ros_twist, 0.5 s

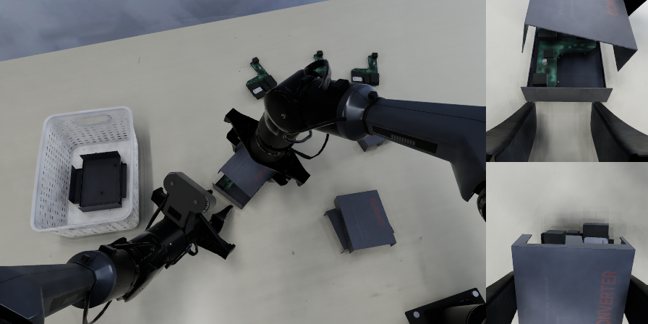R 349 -78 59, 21 16 -97, -78 -57 -26, 74. L 300 9 23, 49 -66 -57, -80 -60 0, 40. Camera 66 21 620, 45 -12 -88, -25 -97 0

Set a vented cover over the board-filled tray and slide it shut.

right_twist: {linear: {x: 0.005, y: -0.005, z: -0.002}, angular: {x: 0.00, y: 0.00, z: 0.00}}
right_gripper: {position: 0.062}
left_twist: {linear: {x: 0.000, y: -0.001, z: 0.001}, angular: {x: 0.00, y: 0.00, z: 0.00}}
left_gripper: {position: 0.040}
